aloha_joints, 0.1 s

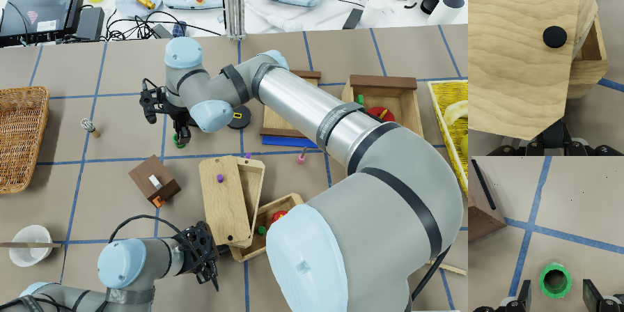R joints 119 -42 67 -119 -77 -76, 599 178 57, -6 24 -97, 97 26 0, 54. L joints -101 -98 -157 -1 67 57, 271 79 21, 15 -43 -89, -95 -33 0, 17. Camera 174 -3 817, 41 3 -91, -3 -100 -4
[-1.760, -1.707, -2.733, -0.017, 1.162, 0.998, 0.20, 2.071, -0.740, 1.161, -2.072, -1.345, -1.329, 0.62]

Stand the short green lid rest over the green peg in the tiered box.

[-1.760, -1.707, -2.733, -0.017, 1.162, 0.998, 0.00, 2.077, -0.713, 1.166, -2.103, -1.345, -1.323, 0.61]
